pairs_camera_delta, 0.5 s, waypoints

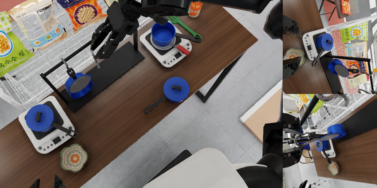R -137 -125 817, -62 56 55, 38 82 -42, 30. L -273 248 795, -21 -58 79, 97 -23 9, 47. Camera 1040, 0 -32 -95

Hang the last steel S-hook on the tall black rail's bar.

R: position x=+5 y=-15 z=-1 rotation rx=+9.6 ry=-10.6 rz=-9.3 grip=-29 | L: position x=+0 y=+0 z=+0 grip=-1
